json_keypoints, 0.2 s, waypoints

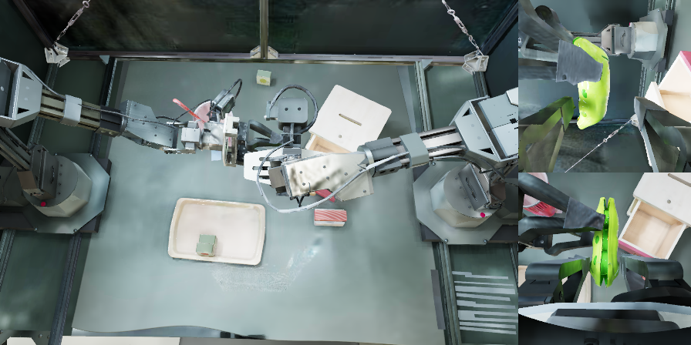R -6 -55 245, 50 1 -87, 0 -100 -1, 31. L 30 -41 232, -3 -100 -6, -2 6 -100, 56. Camera -317 -21 955, 38 2 -92, 3 -100 -1
{"right": {"points": [-65.9, -55.8, 349.5, -6.3, -29.5, 245.5, -6.3, -80.2, 245.1]}, "left": {"points": [34.3, 78.5, 239.5, 29.7, -39.0, 194.6, 31.0, -43.4, 270.4]}}

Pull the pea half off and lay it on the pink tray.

{"right": {"points": [-65.8, -55.9, 349.5, -6.4, -44.8, 245.4, -6.3, -64.8, 245.2]}, "left": {"points": [33.9, 76.8, 240.3, 29.0, -40.7, 195.7, 30.1, -45.1, 271.1]}}
